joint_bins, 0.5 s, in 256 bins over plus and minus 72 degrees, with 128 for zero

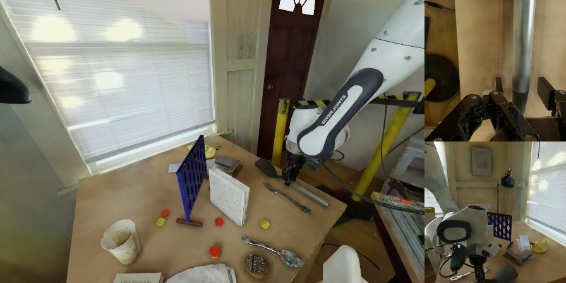R joints -12 18 -11 -144 8 162 -2, 418 -189 25, 0 0 -100, 45 89 0, 46. Camera 468 434 537, 42 -77 -47, -89 -45 -6

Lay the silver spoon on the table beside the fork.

131 121 125 127 125 123 131 135
